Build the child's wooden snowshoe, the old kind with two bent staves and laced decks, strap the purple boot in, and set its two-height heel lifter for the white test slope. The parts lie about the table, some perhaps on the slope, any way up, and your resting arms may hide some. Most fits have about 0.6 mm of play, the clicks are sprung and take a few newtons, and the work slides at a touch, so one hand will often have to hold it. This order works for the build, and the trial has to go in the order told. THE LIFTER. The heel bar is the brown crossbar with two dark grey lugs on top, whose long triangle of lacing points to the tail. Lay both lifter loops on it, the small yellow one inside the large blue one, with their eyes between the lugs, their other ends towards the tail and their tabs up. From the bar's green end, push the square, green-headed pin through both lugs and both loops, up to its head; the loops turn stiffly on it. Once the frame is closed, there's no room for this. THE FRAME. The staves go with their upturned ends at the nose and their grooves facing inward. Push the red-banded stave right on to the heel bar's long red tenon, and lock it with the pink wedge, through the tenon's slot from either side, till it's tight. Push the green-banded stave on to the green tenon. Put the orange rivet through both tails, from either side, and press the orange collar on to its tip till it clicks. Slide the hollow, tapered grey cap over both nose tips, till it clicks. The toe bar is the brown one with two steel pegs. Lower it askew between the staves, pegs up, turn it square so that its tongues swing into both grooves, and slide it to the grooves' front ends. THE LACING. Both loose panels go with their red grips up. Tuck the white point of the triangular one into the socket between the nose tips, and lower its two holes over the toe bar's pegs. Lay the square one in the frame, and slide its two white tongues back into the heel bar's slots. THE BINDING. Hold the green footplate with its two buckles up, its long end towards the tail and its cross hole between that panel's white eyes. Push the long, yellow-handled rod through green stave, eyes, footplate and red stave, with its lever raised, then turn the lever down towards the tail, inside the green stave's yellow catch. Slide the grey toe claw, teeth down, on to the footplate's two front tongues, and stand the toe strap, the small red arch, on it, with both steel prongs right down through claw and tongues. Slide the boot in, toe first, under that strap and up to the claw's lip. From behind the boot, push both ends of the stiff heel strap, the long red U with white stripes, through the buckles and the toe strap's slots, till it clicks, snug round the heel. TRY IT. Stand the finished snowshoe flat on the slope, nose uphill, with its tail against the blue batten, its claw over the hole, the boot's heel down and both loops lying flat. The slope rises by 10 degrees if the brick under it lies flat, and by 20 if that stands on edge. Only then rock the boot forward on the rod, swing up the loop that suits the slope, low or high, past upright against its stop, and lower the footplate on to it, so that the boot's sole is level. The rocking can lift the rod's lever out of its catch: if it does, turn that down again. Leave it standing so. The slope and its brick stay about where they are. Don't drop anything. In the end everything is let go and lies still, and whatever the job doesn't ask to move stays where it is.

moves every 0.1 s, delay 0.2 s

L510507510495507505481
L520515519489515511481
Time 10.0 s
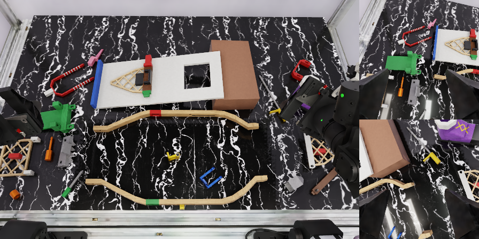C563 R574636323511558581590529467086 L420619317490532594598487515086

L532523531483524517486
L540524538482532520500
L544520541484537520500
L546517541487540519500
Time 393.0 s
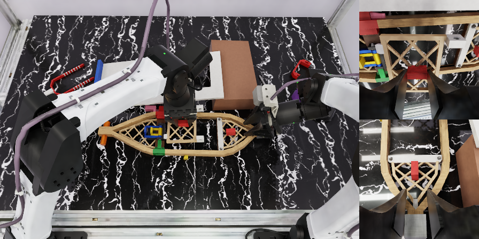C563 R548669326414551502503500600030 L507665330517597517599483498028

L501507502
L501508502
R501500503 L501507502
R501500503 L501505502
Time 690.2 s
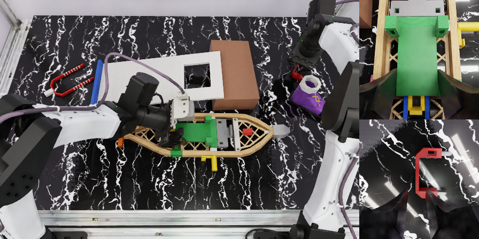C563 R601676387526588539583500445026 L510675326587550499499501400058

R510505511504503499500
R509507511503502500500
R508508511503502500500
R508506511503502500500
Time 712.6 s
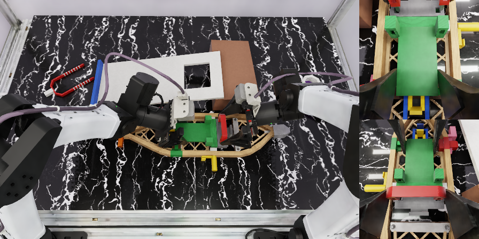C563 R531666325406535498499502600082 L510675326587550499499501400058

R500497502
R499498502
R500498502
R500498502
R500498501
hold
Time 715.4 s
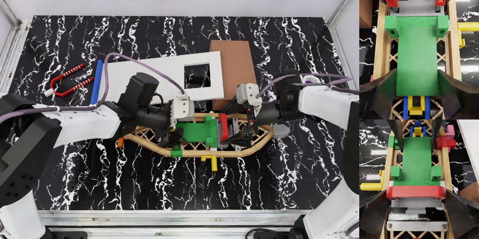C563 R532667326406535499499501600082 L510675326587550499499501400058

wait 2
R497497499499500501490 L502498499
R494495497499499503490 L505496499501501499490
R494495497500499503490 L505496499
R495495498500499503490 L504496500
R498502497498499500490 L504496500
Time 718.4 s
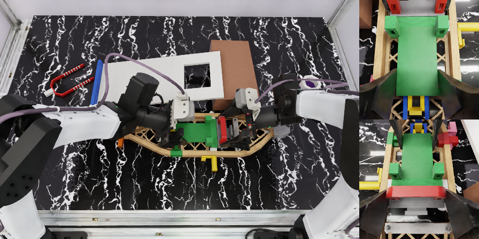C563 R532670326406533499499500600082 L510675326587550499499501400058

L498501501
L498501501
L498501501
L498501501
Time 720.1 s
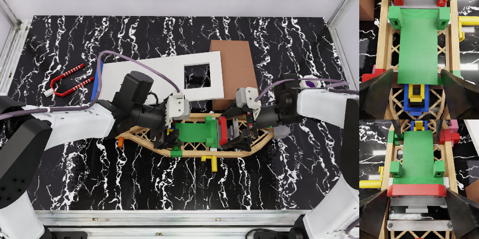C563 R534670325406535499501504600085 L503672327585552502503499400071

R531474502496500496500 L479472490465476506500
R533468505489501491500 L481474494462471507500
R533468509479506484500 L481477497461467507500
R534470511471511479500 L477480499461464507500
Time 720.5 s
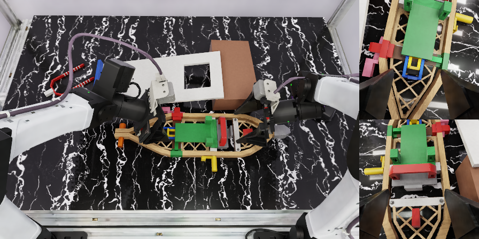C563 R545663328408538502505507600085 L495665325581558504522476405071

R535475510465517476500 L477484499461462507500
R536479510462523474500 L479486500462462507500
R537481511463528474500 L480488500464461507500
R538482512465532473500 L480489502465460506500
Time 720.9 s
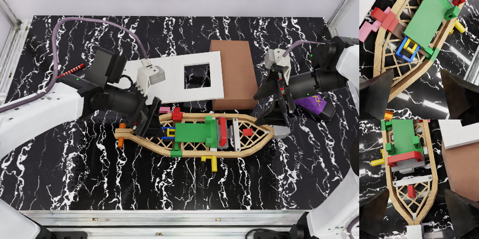C563 R554652335417555502517523596085 L489662325574566507550452428071

R538486513469537474500 L480490502466459506500
R538490515472539475500 L480490503467458506500
R538498516476542476500 L481489504469458506500
R539503520479544476500 L481488505471457506500
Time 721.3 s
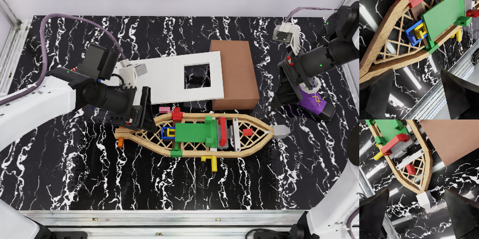C563 R567644340437578505556541572085 L481662324564576509576439477071

R539510522483545477500 L480489505472457506500
R539513525486546477500 L480488505472456506500
R539516528491547478500 L480490505473455506500
R539518531495548478500 L480492505474454507500
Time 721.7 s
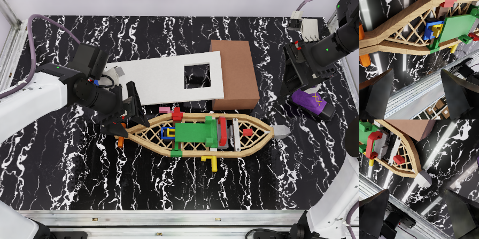C563 R576643343457590507584537539085 L476662323555583509581444519071

R539518534500549478500 L479495505475454507500
R540517537504549478500 L478499504475453508500
R540518538508549480500 L477506503475453508500
R539519537510548481500 L477512502475452509500
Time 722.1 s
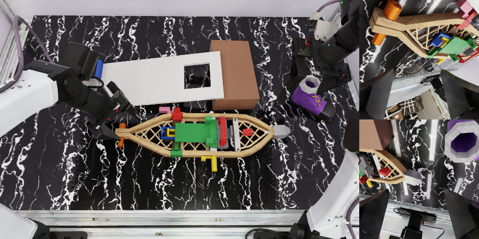C563 R587647348484598511598517490085 L469662324544589508564463567071

R535520533510542484500 L477519500476452509500
R531517529511537486500 L476525498477453510500
R522512525510525489500 L478525499480458509500
R515509520508515492500 L481522500484463509500
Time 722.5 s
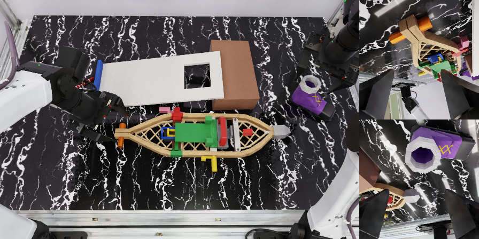C563 R596651354505598517587504451085 L463666324534594504532485594071

R510505517507508494500 L487515502489474506500
R507504515506504496500 L491510501492484504500
R506504514506502496500 L494506502495490502500
R505504513505501496500 L495506501496494502500
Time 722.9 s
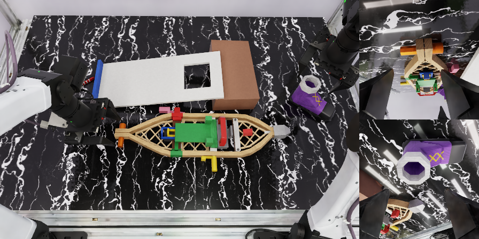C563 R598652355512598518581501441085 L459670324527596502506496600071

R505504512505500497500 L496506500497495502500
R503502510504499498500 L497506499497496502500
R501501508503499499500 L497505499497497501500
R500500504 L498504499497499501500
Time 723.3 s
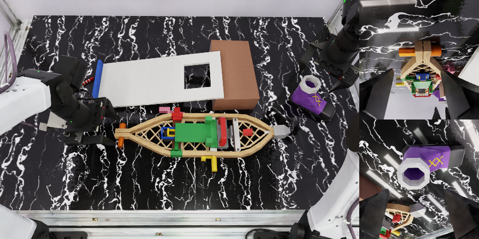C563 R599653357514597521580501440085 L458671325526596502503497600071

L499503499
hold
R499501499 L501498501
R499501499 L501497501
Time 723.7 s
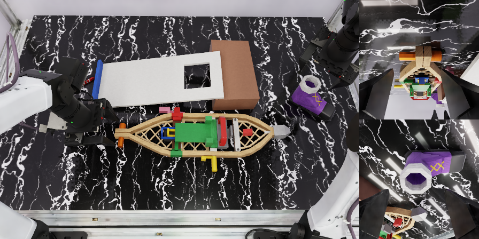C563 R600653359515596523580502440085 L457673325525597500501500600071

R499501499 L501497501
L501497501
L501497502
L501497502
L501497502
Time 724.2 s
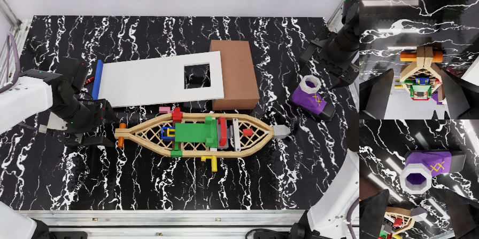C563 R600653359515596523580502440085 L457673324525597499501500600071

L501498502
hold
hold
hold
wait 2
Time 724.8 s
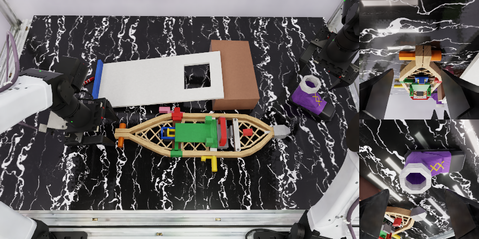C563 R600653359515596523580502440085 L458672325525597500501500600071

hold
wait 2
R500506502500500500485 L503506502501500500512
R500512503500500501485 L505511504501500500512
R500515504500500501488 L506514504501500500509
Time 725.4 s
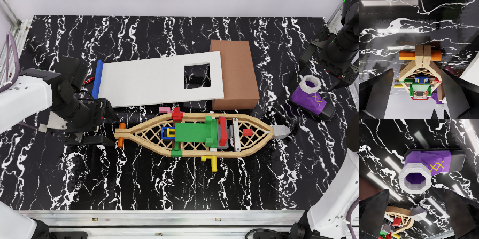C563 R600654359515596522580501440082 L458672325525597500501500600074

R500518505 L506518503
R500517505 L506520500
R500515506 L506520497
R501513506 L505521495
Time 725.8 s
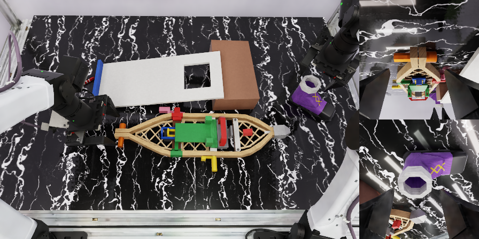C563 R600657359514597521580501440070 L458674327526597502501497600082

R500510505 L503518494497499501500
R501511505 L503518494497499501500
R501512504 L503519494497499501500
R501511504 L503518493497499501500
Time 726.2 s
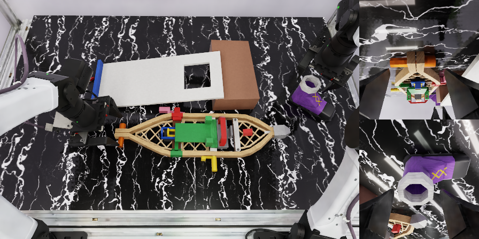C563 R600660360514597521580501440070 L459676328526597503501497600082

R500509503 L503516492497499501500
R500506502 L502513492497499501500
R500504502 L502512493497499501500
R500504501 L501511492497499501500
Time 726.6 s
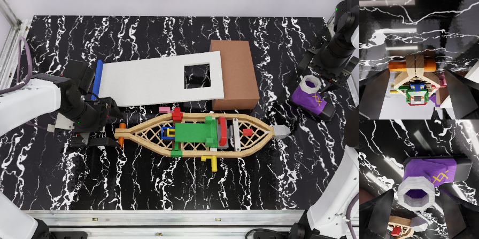C563 R600662360514597521580501440070 L460678328526597503501497600082

R500504501 L501511492497499501500
R500503501 L501510493497499501500
L501508494
L501508494
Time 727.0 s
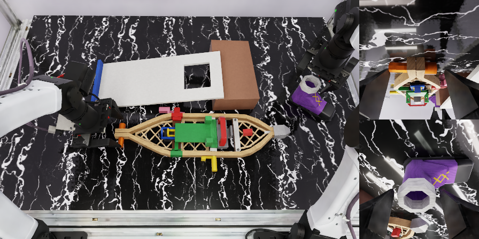C563 R600663360514597521580501441070 L460679327526597503500497600082

L501507494
L501507494
L501507494
L501507494
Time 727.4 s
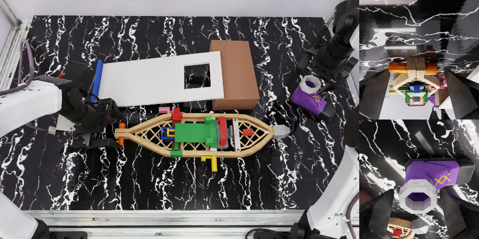C563 R600663361514597522580502441070 L460679327526596502499498600082

L499501494
L497495493
L495489492
L494483492
L494483493
L495483497
L497485502
L497486504503501499500
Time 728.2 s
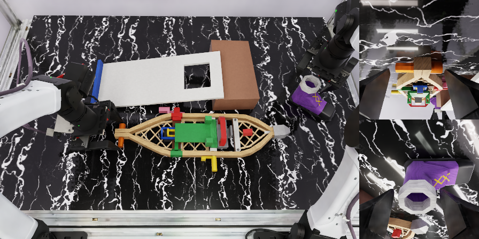C563 R600663361514597522580502440070 L459678325525597499499501600082

L498487505503501499500
L498487505503501499500
L499488505503501499500
L499491504503501499500
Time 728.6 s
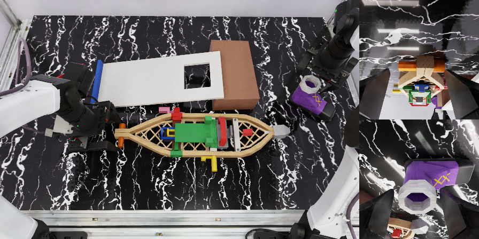C563 R600663361514597522580502440070 L459677324525597499500501600082

L499496502
hold
hold
hold
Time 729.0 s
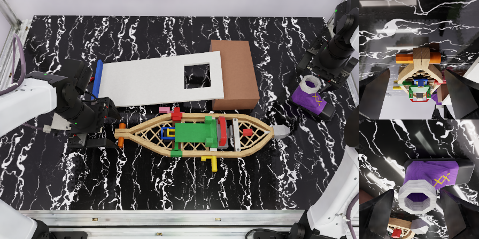C563 R600663361514597522580502440070 L459674325525597501501498600082

hold
L502504500
L503507501
L504510500
L505514500
L504514500
L504516499
L504518497497499500500
L504517497497500500500
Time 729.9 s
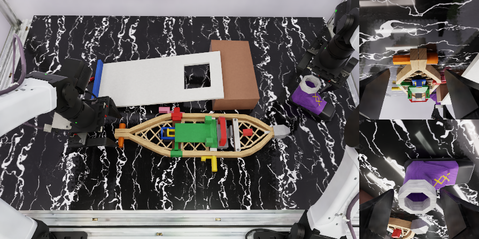C563 R600663361514597522580502440070 L459675327526597503501497600082

L504519496497499500500
L504519495497499500500
L505518494497499500500
L505516494497499500500
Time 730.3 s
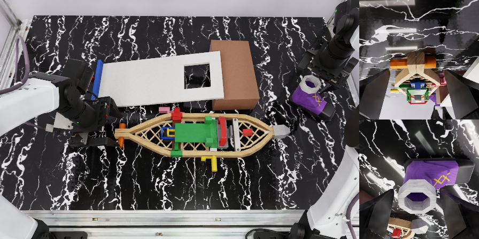C563 R600663361514597522580502440070 L459677328526597503501497600082

L504514494496499500500
L504513493496500500500
L504512493496500501500
L504511493497500500500
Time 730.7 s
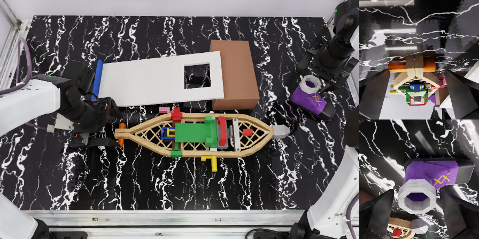C563 R600663361514597522580502440070 L459678328526597503501497600082

L504509494
L503508494
L503508494
R500500500500500500470 L503508494498500500476
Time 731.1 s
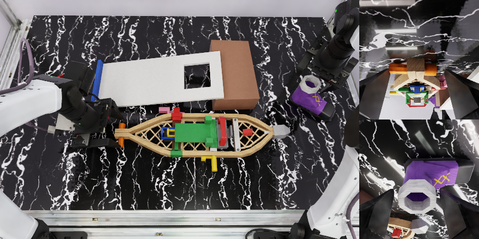C563 R600663361514597522580502440070 L460679327526597502500498600082

R500500500500500500470 L503508494498500500476
R500500500500500500479 L503507497499500500483
R500500500500500500487 L503507499
R500500500500500500487 L502507499
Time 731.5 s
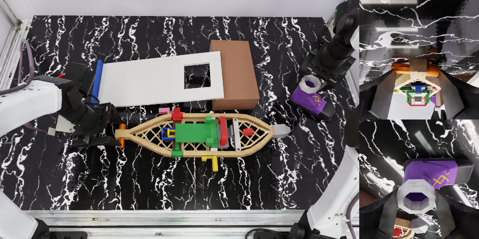C563 R600663361514597522580502440053 L460679326527596500499500600062

R500500500500500500487 L502507499
L502507499
L502507499
L502507499
L502507499
L502507499
L502507499
L502507499
L502507499
L502507499
R499489500 L502507499500501502521
R497478499 L502507499500501502521
R481468494500497500490 L501507498500501502517
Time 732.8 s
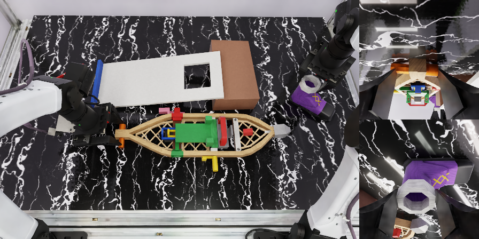C563 R600663361514597522580502440053 L460679327527596500499500600064

R464459492501494500490 L500508493498502502500
R447452491504491500490 L500509491497502502500
R433442489506488501490 L500509491497502502500
R427438486507488501490 L496498489497502502500
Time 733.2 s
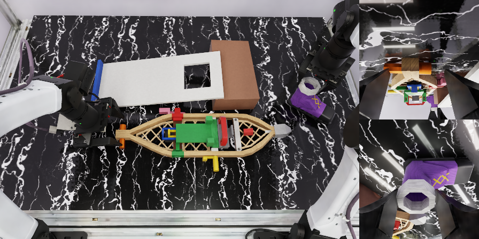C563 R596660357512598517582500443053 L460679328527596503499497600082

R428441483507490501490 L493487488497502502500
R428453482505491502490 L487476486500507502500
R426462481505491502490 L482466486504511502500
R425472480504490502490 L477461489513523503500
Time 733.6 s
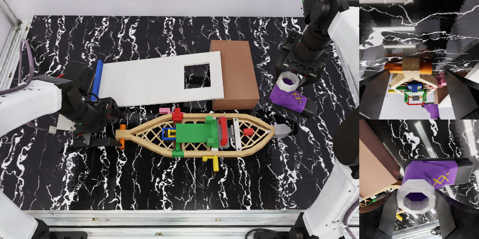C563 R571647352508598520591501458053 L460678326527596501500499600082

R424476480505490503490 L473462492520532504500
R425479480505491503490 L470467491524540506500
R425481480505491503490 L469472490526544508500
R425482480505492503490 L468475487526546511500
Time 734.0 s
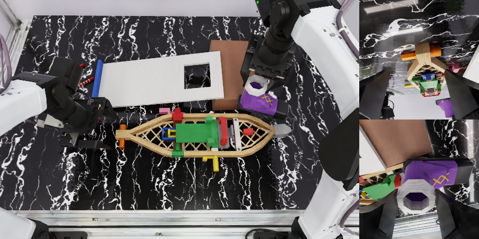C563 R547644345503598520596502472053 L455668323527596508523486596082

R425482482506491503490 L467478486526547513500
R424483484505492504490 L467478486526547516500
R424489486504492503490 L466478487526547518500
R426495486502492502490 L466478487525547520500
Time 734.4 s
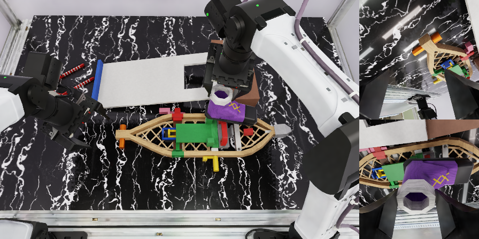C563 R523640337497597523599506486053 L448661320526594521560467573082

R428497484502492501490 L466478488525546522500
R443506487502494501490 L465479488524545524500
R458515490502496501490 L465480488524544525500
R479524496 L465480489523543527500
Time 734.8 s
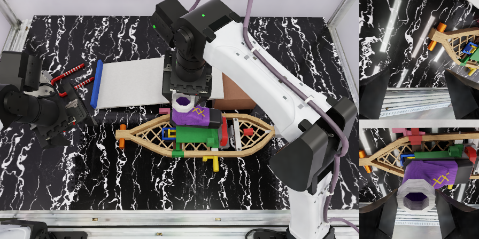C563 R500641331492597522600508499053 L440654317523591534588466532082

R489531503503502501490 L465480490522541528500
R493524506503503501490 L469482492519536526500
R492506508505502503490 L472485494516530524500
R490490509507502504490 L460491495510511518500
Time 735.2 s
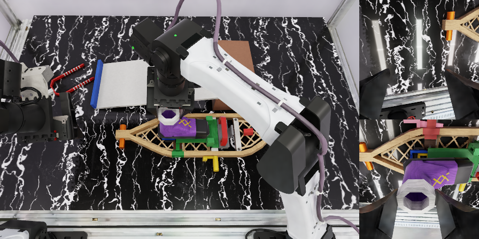C563 R497653328495598518600504501053 L433647313519587546598484489082

R492489507506502503490 L447496494505495512500
R494489506505502503490 L431498493502479508500
R495489506505502503490 L426499491501473506500
R495489506505502503490 L438498492501476505500
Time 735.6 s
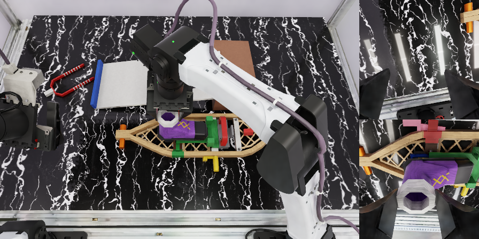C563 R496653329494598519600506501053 L420646311509585551599496489082

R495490504504501502490 L449498493502480504500
R497490503503501502490 L458492485501481504500
R497490502503500502490 L460487476501479503500
R497491500 L456480465501474503500
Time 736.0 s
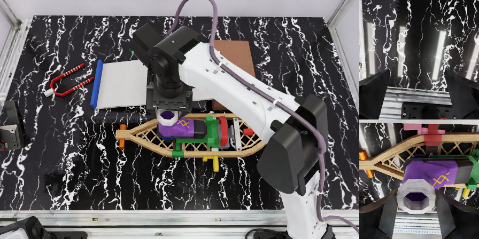C563 R496653330494597522600506499053 L403646308494586551599498515082

R498493500 L454473458502472504500
R498495499 L460471463503475505500
R498498499 L467474469502480505500
L493476491506493508500
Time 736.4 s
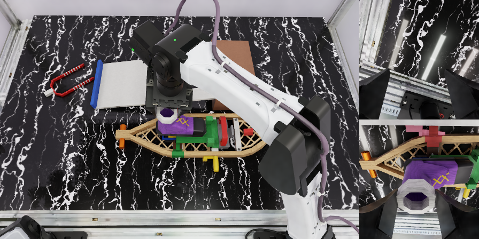C563 R495650331493597524600508499053 L389642296479586547590498544082

L514475508510503512500
L516477513510506512500
L508483509508503509500
L494493503504497505500
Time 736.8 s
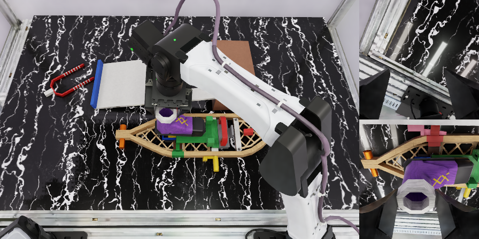C563 R495650330492597524600508499053 L391638295474583550589500546082

L490498503502496503500
L490497503502496503500
L491495503503497504500
L491495503503497503500
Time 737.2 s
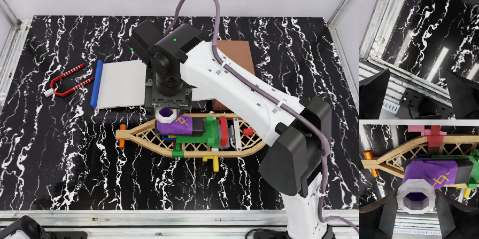C563 R495650330492597524600508499053 L393635295472580553590501544082

L494496502502498503500
L496497501
hold
hold
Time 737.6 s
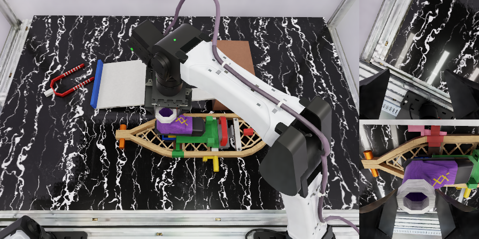C563 R495650330492597524600508499053 L391634296469578554588503547082

hold
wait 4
R501502500 L519492512509506503500
R502502501 L537483524517511507500
R502502501 L553475535527516508500
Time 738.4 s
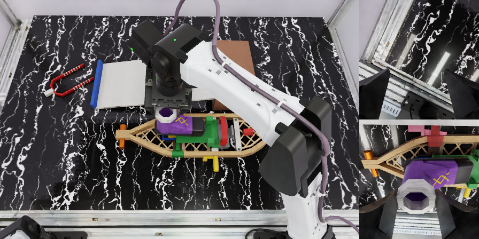C563 R495650330492597524600508499053 L391634296468578554588503547082

R502502501 L555467538533515506500
R502502500 L545467538534510500500
R502502500 L540470539533508496500
R502502500 L531473534528506494500
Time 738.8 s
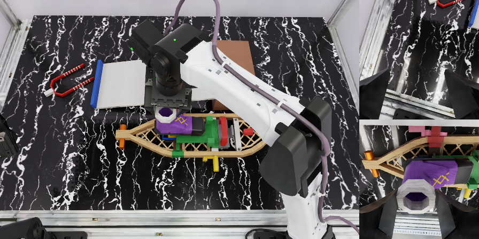C563 R495650331492597524600508499053 L411627306481556581597500523082

R502502500 L526472529526505493500
R501502499 L500478509513494497500
R501502499 L481488490501486501500
R501502499 L460498469487477502500
